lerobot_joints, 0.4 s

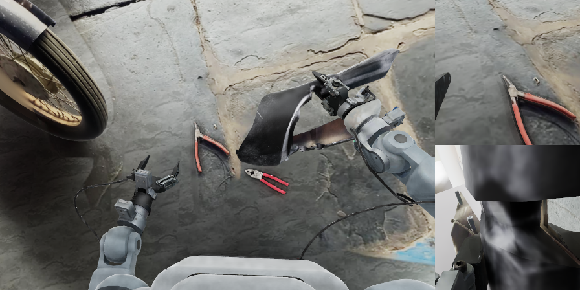R joints -34 21 -30 107 166 3 -2, 549 -178 384, 77 53 -36, -42 -1 -91, 40. L joints 111 -69 -42 -117 -26 7 14, 346 268 263, 87 -23 -44, -19 -97 14, 101. Camera 159 -5 1310, 21 10 -97, 2 -100 -10
{"right_j1.pos": -33.7, "right_j2.pos": 21.0, "right_j3.pos": -30.0, "right_j4.pos": 107.3, "right_j5.pos": 166.2, "right_j6.pos": 3.1, "right_j7.pos": -1.6, "right_grip.pos": 40, "left_j1.pos": 110.8, "left_j2.pos": -68.5, "left_j3.pos": -42.3, "left_j4.pos": -116.5, "left_j5.pos": -26.2, "left_j6.pos": 7.2, "left_j7.pos": 14.0, "left_grip.pos": 100}

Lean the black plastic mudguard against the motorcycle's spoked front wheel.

{"right_j1.pos": -48.5, "right_j2.pos": 35.2, "right_j3.pos": -13.6, "right_j4.pos": 112.9, "right_j5.pos": 166.6, "right_j6.pos": 18.6, "right_j7.pos": -8.3, "right_grip.pos": 0, "left_j1.pos": 105.4, "left_j2.pos": -74.7, "left_j3.pos": -35.4, "left_j4.pos": -117.2, "left_j5.pos": -28.5, "left_j6.pos": 4.1, "left_j7.pos": 8.7, "left_grip.pos": 100}
